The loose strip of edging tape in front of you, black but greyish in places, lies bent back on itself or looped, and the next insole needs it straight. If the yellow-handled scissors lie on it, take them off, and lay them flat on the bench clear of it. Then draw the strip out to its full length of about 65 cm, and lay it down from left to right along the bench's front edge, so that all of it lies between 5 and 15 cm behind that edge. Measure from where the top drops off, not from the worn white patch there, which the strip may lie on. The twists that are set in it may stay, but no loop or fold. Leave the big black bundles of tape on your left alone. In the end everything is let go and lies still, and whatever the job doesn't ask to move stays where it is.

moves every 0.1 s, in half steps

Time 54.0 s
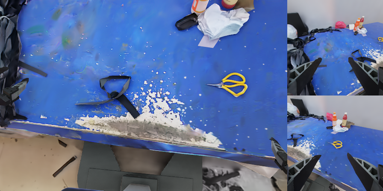C571 R601668273481560578597501524082e553648175 L401664320537558572588502453083e417655212

R497500508502500502500e502502504
R487500532507500511500e505506512
R473502565514498523500e513514525
R459504593519498530500e518520538
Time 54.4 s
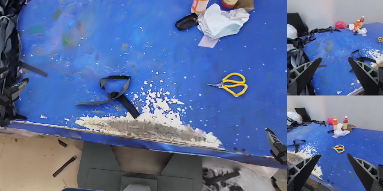C571 R597668282475551582597509524082e555650178 L401664320537558572588502453083e417655212

R445504612518498538500e521522550
R431508624517496546500e526524560
R419512631513494549500e529522567
R407522632503492552500e532520575
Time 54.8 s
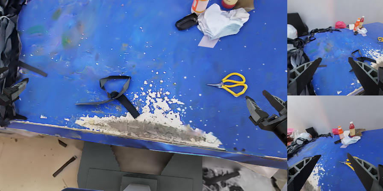C571 R585669304461533586590534527082e559654188 L401664320537558572588502453083e417655212

R397528627495488551500e532516579
R391538614487488546500e532510579
R388550600478488539500e530504577
R390560580473484531500e528500573
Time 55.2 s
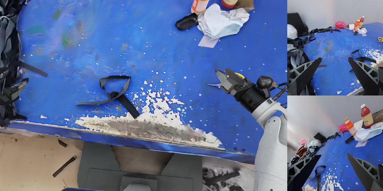C571 R561678330444525579569567527082e566656205 L401664320537558572588502453083e417655212

R398564561470484525500e527496570
R412568543468488517500e524492560
R426566526469488511500e519492550
R445556512475490507500e517492543
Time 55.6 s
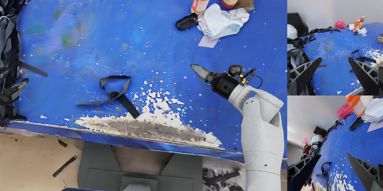C571 R544691338434533568557580516082e570654217 L401664320537558572588502453083e417655212

R464544506480494502500e513492531
R480528502488496499500e508494517
R492510501e503498510
hold
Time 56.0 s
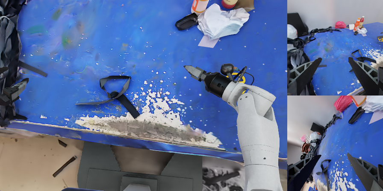C571 R541696339433538564557581512082e572654220 L401664320537558572588502453083e417655212

hold
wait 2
R496498502e500500504
R485492512504500504500e499500506
R468480523509502507500e495502511
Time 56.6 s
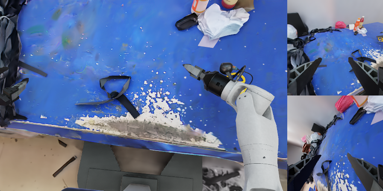C571 R539695341433535565556582513082e571654221 L401664320537558572588502453083e417655212

R451474533511504509500e489504511
R436466541511506513500e486504516
R424456546512510517500e482506518
R415452549512512519500e480506520
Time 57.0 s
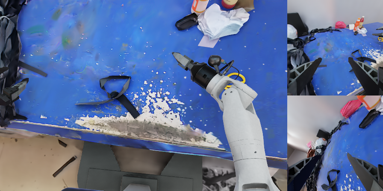C571 R526687350435523572548586516082e569654225 L401664320537558572588502453083e417655212

R407450548508512521500e478504524
R404450546503516524500e477504529
R404454542499518528500e473504529
R399464535493516529500e471504531
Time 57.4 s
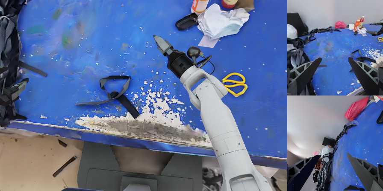C571 R508678360443511581532594510082e564655230 L401664320537558572588502453083e417655212

R398480525483518530500e471502533
R395492513475518529500e471500531
R387512498469514527500e469498533
R383526482463510526500e469498533
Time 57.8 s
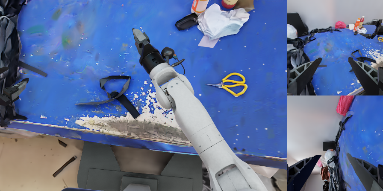C571 R488679362452518586511598486082e558655237 L401664320537558572588502453083e417655212

R383546462454508521500e469496531
R383556442450504517500e471494529
R383562422447500514500e473494529
R390568407447500508500e473492529
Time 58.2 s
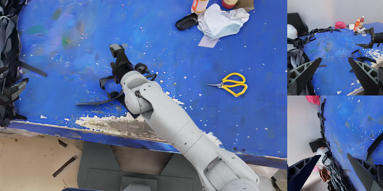C571 R466694349453545576498585448082e552654243 L401664320537558572588502453083e417655212

R398564392448496503500e475492527
R411562383450494499500e476492523
R427556381453492497500e480492520
R440546384457492496500e482494518
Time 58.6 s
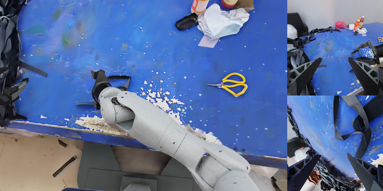C571 R449707324451570552501560420082e548653247 L401664320537558572588502453083e417655212

R455538396463494496500e483494514
R467526413471494495500e487494511
R479518436479494494500e491496509
R486508463490496497500e494498505
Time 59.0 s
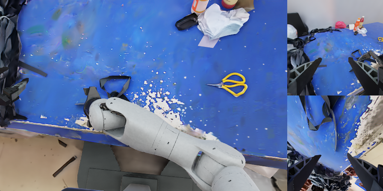C571 R444713309452580536505543410082e545652249 L401664320537558572588502453083e417655212

R493502487e498500502
R496498498
R496496500
hold
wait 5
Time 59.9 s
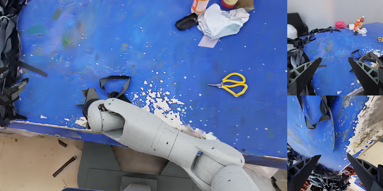C571 R443713307452581535506542410082e545651250 L401664320537558572588502453083e417655212

R495508507500500500460
R487516511500500502460
R490520515500500500460
R497514508500502500477
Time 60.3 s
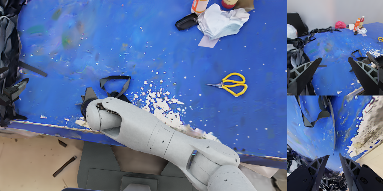C571 R441716309452580534506542410036e542651250 L401664320537558572588502453083e417655212

R497512508500502500490
R493516507
R493518509
R495516509
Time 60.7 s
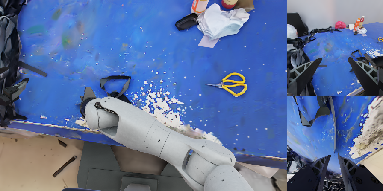C571 R439719310452580535506543410026e539651250 L401664320537558572588502453083e417655212

R495516507
R496512504
R498510504
R497510506
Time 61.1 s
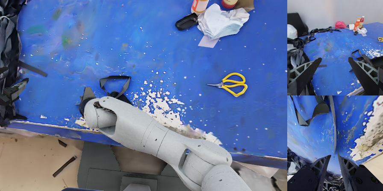C571 R438720311452580535506543410026e538651250 L401664320537558572588502453083e417655212

R496510504
R498510504
R498510504
R496508504
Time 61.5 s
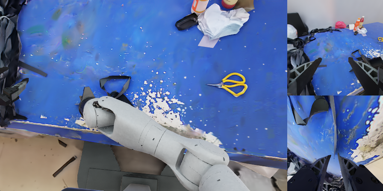C571 R437722312452580535506543410026e536651250 L401664320537558572588502453083e417655212

R498508504
R498508504
R500506504
R498506504
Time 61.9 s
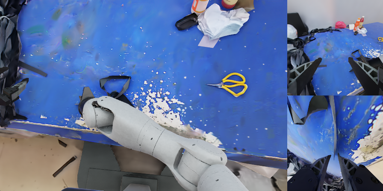C571 R436723312452580535506543410026e534651250 L401664320537558572588502453083e417655212

R498506504
R498506504
R499508506
R499508506
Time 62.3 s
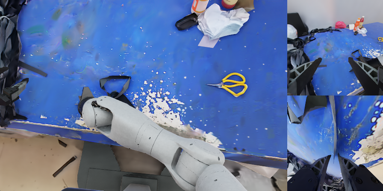C571 R436725312452580535506543410026e533651250 L401664320537558572588502453083e417655212

R499506506
R498504504
R500502504
R502502504
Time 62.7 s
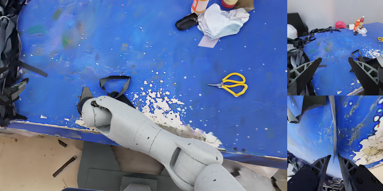C571 R435726313452580535506543410026e532651250 L401664320537558572588502453083e417655212

R502500504
hold
hold
R502502504500500500474
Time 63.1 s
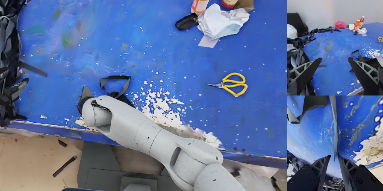C571 R435726313452580535506543410019e532651250 L401664320537558572588502453083e417655212

R502506504500500500474
R502506504500500500488
hold
hold
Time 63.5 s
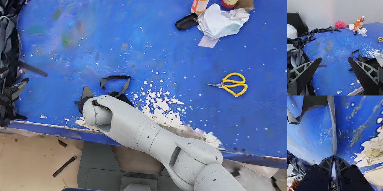C571 R435726314452580535506543410003e532650251 L401664320537558572588502453083e417655212

hold
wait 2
R503486494500496498498
R507472487500492498498
R508450479500486500498
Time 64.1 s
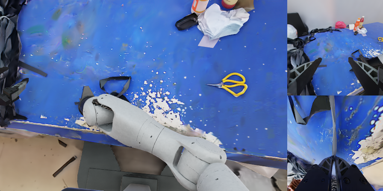C571 R436724313452581533508542409003e534650251 L401664320537558572588502453083e417655212

R511440475500482500498
R508444479502484500498
R506456481502488500498
R503476488502492500498
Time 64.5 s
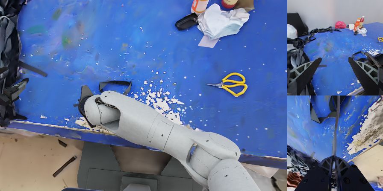C571 R439713308449581528518541411003e542649254 L401664320537558572588502453083e417655212

R500492496
hold
hold
R498494502504496500498e504498502
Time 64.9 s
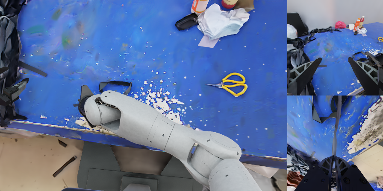C571 R439713308449581528518542411003e543649254 L401664320537558572588502453083e417655212

R493482509516486498498e507492511
R486464520532472497498e515480525
R478448520546458495498e520470538
R473438515555446492498e525458548
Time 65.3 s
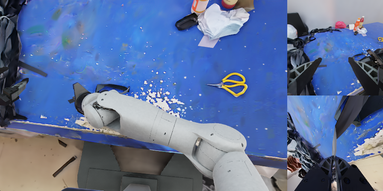C571 R435704311443574535539562432003e546643260 L401664320537558572588502453083e417655212

R474438499561434488498e528446555
R482446480565424483498e532434559
R502466458564416475498e536424559
R530494439561410467498e538414554
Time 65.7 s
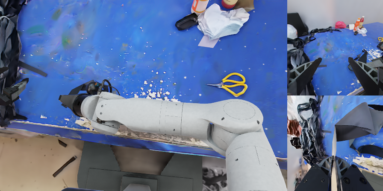C571 R432695305433567531570571499004e553630272 L401664320537558572588502453083e417655212

R565522429554408460498e539404550
R609548430547408449498e539396544
R653562440540412441497e540392534
R694566455532418436497e541390524
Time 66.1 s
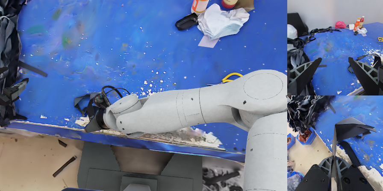C571 R452703293443581515570538561004e560612280 L401664320537558572588502453083e417655212

R728560470523428431497e538390514
R748540488519440430497e537392504
R753516500513448430497e534398494
R746494506507460433497e531408489
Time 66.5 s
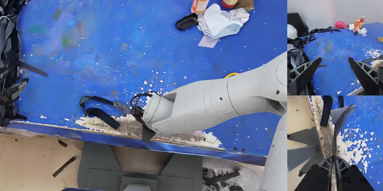C571 R509712289491599509537495593004e568588280 L401664320537558572588502453083e417655212

R726476508506470439497e526418483
R691466504503478449497e522430482
R655462502502484460497e518444482
R613466500501490470497e514460484
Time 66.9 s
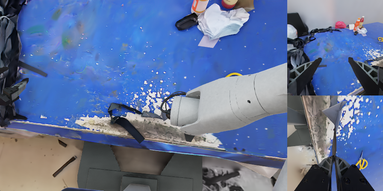C571 R546706291524596512518483597004e572575277 L401664320537558572588502453083e417655212

R564478497500494482497e507478491
R522492498499498494497e504490496
R506498495
R502500498
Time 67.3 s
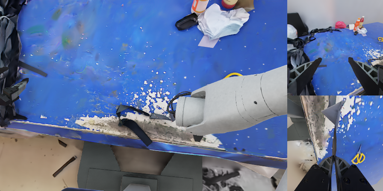C571 R551704291528595513516482597004e573573276 L401664320537558572588502453083e417655212

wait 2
L504500502e500500502
L519504508500506500500e499500506
L538508518500512500500e499502512
L557510526500518500500e498502520
L576512532502524502500e497502524
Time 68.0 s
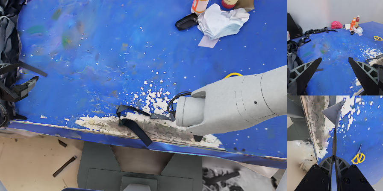C571 R551704291528595513516482597004e573573276 L410666324544558568583502445083e417655215

L594514534502528502500e497502528
L608516535502532502500e498502534
L620518532502536504500e496502539
L631520526503540506500e496500543
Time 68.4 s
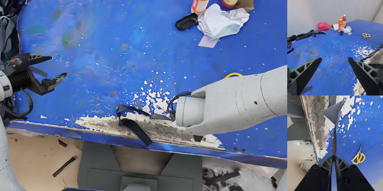C571 R551704290528595512516482597004e573573276 L433670330558558557567504426083e417656221

L641522517503544508500e495500545
L646524507503546510500e495498547
L646528495503548512500e497496549
L645532481503550512500e497494549
